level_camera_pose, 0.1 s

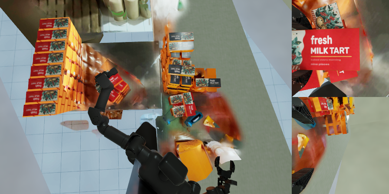R 675 1263 -314, 28 24 93, 95 4 -30, 105. L -336 1260 324, 1 100 1, 62 0 -79, 87. Camera 1615, 0 99 16, 100 0 0
R669816171528524593595504470105 L416815331501600501562500421087

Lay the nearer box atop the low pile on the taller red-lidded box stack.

L416816331500600501561501421072
